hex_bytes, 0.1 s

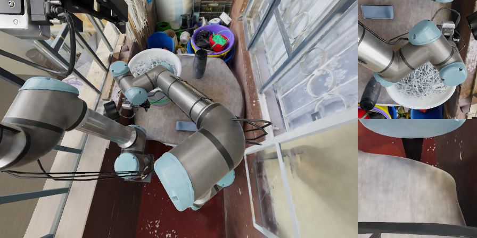R -259 736 363, -2 99 -12, -99 0 12, 88. L -168 192 292, 1 88 47, -100 -2 6, 88. Camera 907, -3 93 38, 100 3 0

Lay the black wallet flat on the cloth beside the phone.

7D994C7D68288036C3000800800800800800800000
